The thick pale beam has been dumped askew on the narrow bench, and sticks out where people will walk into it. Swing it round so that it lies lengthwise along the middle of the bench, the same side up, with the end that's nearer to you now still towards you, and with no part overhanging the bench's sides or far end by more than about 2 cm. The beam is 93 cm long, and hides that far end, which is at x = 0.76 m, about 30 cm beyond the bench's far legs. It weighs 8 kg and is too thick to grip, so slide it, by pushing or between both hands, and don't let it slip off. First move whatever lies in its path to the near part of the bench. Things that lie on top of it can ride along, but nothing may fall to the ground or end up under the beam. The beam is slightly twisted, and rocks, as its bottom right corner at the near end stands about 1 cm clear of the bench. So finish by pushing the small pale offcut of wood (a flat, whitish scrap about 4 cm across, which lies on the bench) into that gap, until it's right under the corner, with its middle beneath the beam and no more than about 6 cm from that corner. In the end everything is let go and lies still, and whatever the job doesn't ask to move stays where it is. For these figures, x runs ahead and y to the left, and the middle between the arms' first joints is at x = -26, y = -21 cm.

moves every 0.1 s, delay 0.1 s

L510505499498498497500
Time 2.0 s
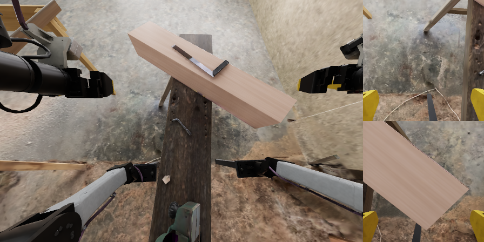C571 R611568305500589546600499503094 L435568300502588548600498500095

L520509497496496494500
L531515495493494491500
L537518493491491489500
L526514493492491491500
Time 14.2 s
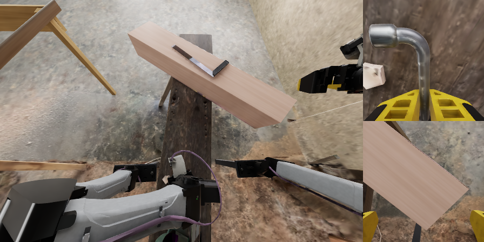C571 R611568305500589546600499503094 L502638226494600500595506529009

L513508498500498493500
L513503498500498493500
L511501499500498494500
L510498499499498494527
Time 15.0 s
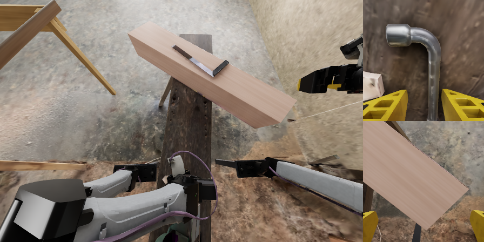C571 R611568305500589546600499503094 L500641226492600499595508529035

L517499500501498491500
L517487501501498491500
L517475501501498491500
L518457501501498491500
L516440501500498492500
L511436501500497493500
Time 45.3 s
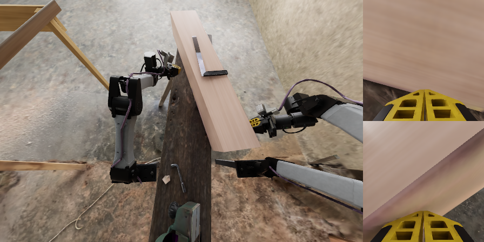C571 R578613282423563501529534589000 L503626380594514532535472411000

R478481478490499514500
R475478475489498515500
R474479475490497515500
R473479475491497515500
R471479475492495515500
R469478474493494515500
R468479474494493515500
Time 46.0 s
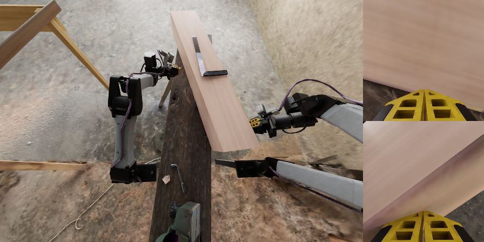C571 R577613281423563501528533590000 L503626380594514532535472411000

R469479475495493516500
R469480475495494516500
R469480476496493516500
R468481476497492516500
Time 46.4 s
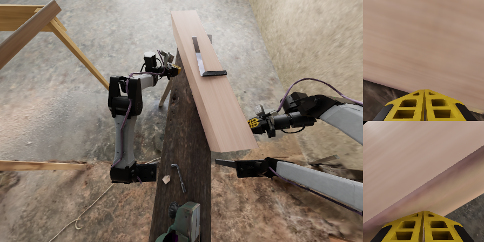C571 R575612281423564499524530592000 L503626380594514532535472411000

R468481476497492516500
R500500500500500500500
R500500500500500500500
R504500500
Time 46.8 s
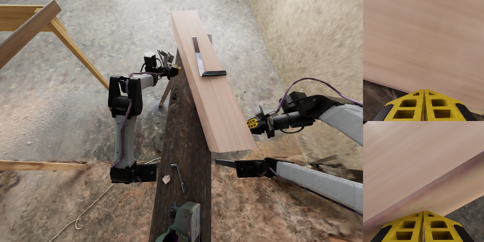C571 R574612280423564498523530592000 L503626380594514532535472411000

R503500500
R502499500
R501498500
R500498500
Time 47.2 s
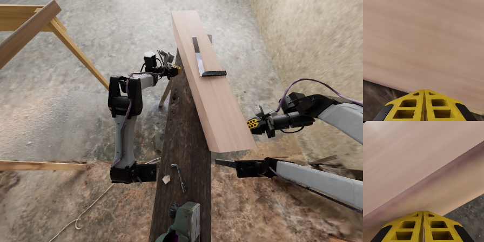C571 R575612280422563497523533592000 L503626380594514532535472411000

R500498500
hold
R498497499502500502500 L496498495
R496495497502500503500 L492495490
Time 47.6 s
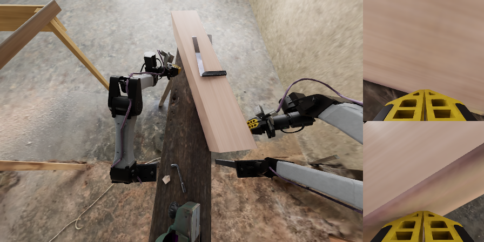C571 R575612280422563497522532592000 L502627380594514532535471411000

R492492493499501506500 L486490485500501500500
R487488488496500509500 L483474483503501500500
R484486484493500511500 L477456482508501499500
R482484481491500513500 L473448480510502499500
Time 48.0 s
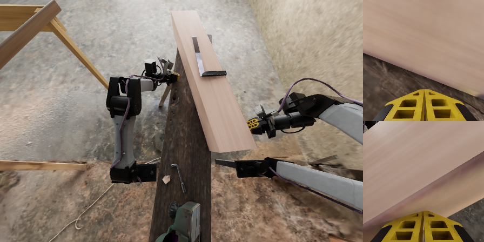C571 R574611280421561498522532592000 L498631372593519532536463415000

R480482480490500515500 L472449478511502499500
R477480478489500517500 L473455476510503499500
R476480478490499517500 L477462476509503499500
R475480477491498516500 L479466477509504499500
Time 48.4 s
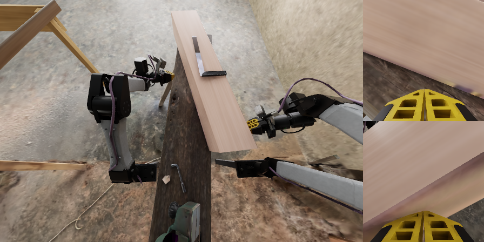C571 R574611280421561498522532592000 L491625365593518533537465414000

R473480477492497516500 L482468480509503499500
R471480477493496516500 L484468482509503499500
R469480477495494517500 L490471488508503499500
R468480477496493517500 L495473493508503499500
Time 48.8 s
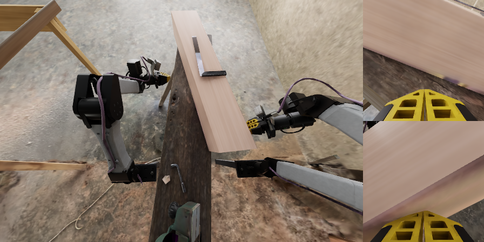C571 R573611279421561497520530593000 L486622360593517533537465414000

R467480477497492517500 L498476497508503500500
R500500500500500500500 L500500500500500500500
R500500500500500500500
R505500500
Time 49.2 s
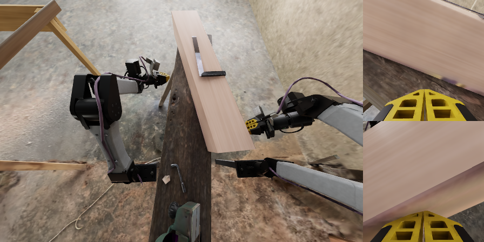C571 R572611279421561496517529594000 L486621360593517533537466413000

R504500499 L498499500
R503500500 L498499500
hold
hold
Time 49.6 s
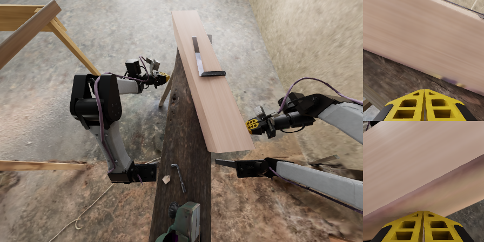C571 R573611279420560496517530594000 L486621360593517533537466414000

hold
hold
R498499497497504503500
R496498495494507506500
R492495491491507508500
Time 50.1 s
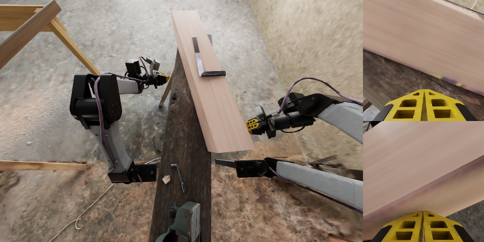C571 R573610279419559496518531593000 L486621360593517533537466414000

R489493487490505509500
R487489486490503510500
R485488484490502510500
R484486483490502512500
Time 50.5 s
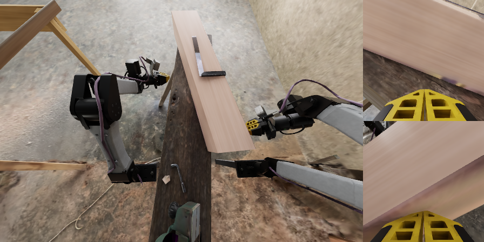C571 R573610278417556496520536591000 L486621360593517533537466414000

R482485482489502513500
R481485482490501513500
R480485482491500513500
R479485481492499514500
R478485481493499514500
R476485481493498514500
R475485481494497514500
R474485481494497515500
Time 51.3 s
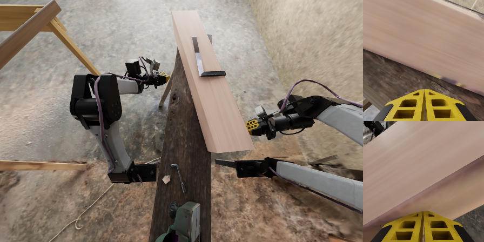C571 R572610278417556496519535592000 L486621360593517533537466414000

R474485481494496515500
R474485482494496515500
R500500500500500500500
R500500500500500500500
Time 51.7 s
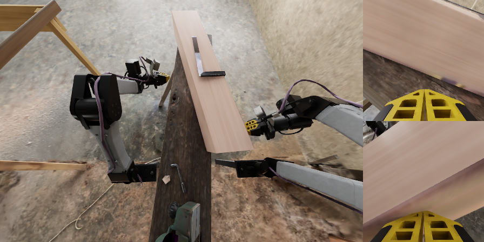C571 R571610278417555495518534592000 L486621360593517533537466414000

hold
R498499499
R502507502500506505500
R506514506500513510500
R506523508501518515500
R504528511503518518500
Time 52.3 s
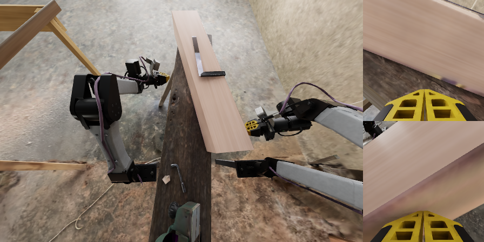C571 R573614278412547505526540588000 L486621360593517533537466414000

R500527514506515518500
R499523516508512517500
R499518515510510514500
R499514513510508511500
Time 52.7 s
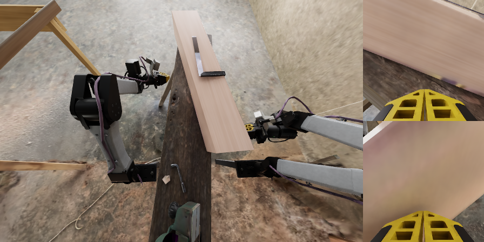C571 R573622280407532517531543585000 L486621360593517533537466414000

R499511511509506509500
R498509509507504508500
R499509507505504507500
R498508504504503506500
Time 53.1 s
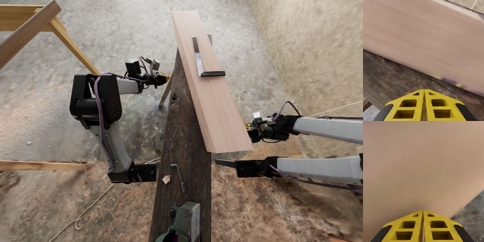C571 R573625283406525522531541586000 L486621360593517533537466414000

R498507503504503506500
R497507502503502506500
R497506501502501505500
R497504500501501504500
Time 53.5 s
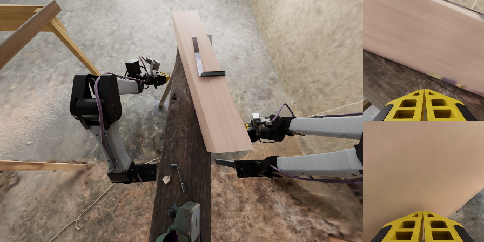C571 R572627284405520524531540586000 L486621360593517533537466414000

R497502499
R497501498
R498501497
R498501496
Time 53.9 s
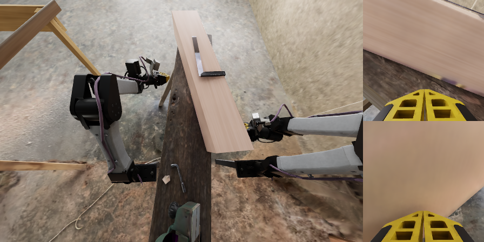C571 R573628285405519525531539587000 L486621360593517533537466414000

R498501496
R498501496
R499500498
hold
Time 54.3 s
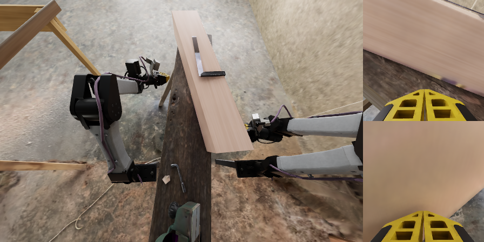C571 R572628284405518526531540586000 L486621360593517533537466414000

hold
R498501499500499500500
R497501499500497499500
R496501499500497499500
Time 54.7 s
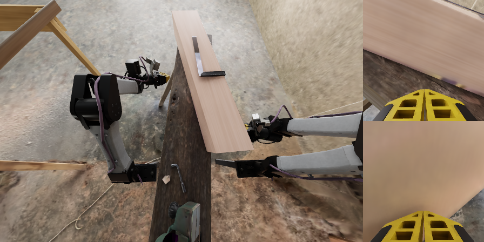C571 R572628284405518525530540586000 L486621360593517533537466414000

R495501499500496499500
R496500499499497500500
R496500498499497500500
R495500495497497500500
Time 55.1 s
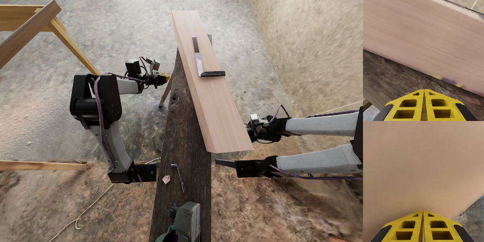C571 R571628283404518523528541587000 L486621360593517533537466414000

R493499492496496501500
R491499488494495501500
R489499484492495502500
R487499482491494502500
R486499480490493502500
R485499480491492502500
R484499480492491502500
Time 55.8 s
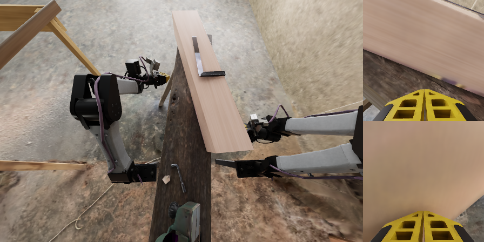C571 R570628283404517522527541587000 L486621360593517533537466414000

R483499480492491502500
R483499480493491502500
R482498480494490502500
R500500500500500500500
